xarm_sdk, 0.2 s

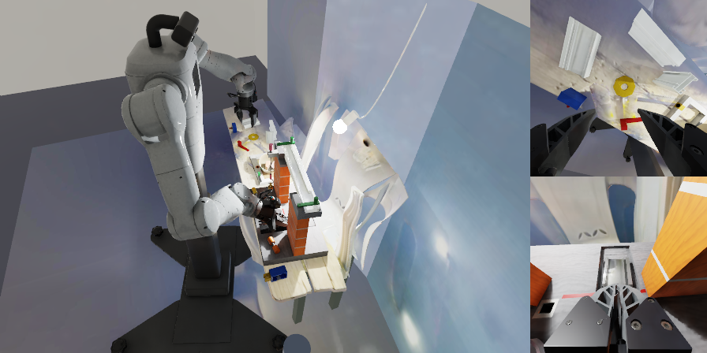R 351 -76 33, 78 8 -63, 10 -99 0, 0. L 166 528 88, 2 -10 -100, 76 -65 8, 67. Camera 272 -894 1058, -1 73 -69, 100 1 0
right.set_servo_cartesian([351.1, -75.6, 32.8, -179.6, -51.2, 5.5])
right.set_gripper_position(0)
left.set_servo_cartesian([166.4, 527.7, 88.2, 175.5, 3.4, 49.3])
left.set_gripper_position(727)

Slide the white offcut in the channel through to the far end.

right.set_servo_cartesian([361.0, -74.4, 32.8, -180.1, -52.3, 6.3])
left.set_servo_cartesian([165.2, 562.4, 85.8, 175.8, -0.6, 44.8])
left.set_gripper_position(731)
